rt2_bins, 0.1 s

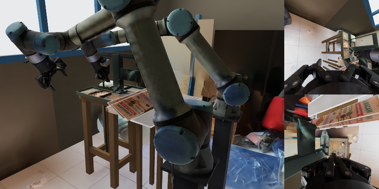R 659 -32 126, -1 -54 -84, 2 84 -54, 1. L 659 301 179, 14 -61 -78, -8 -79 61, 87. Camera -206 924 421, 52 -81 -29, -84 -54 0

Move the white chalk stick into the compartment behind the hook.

0 128 123 110 128 128 128 255 128 128 128 128 128 128 0
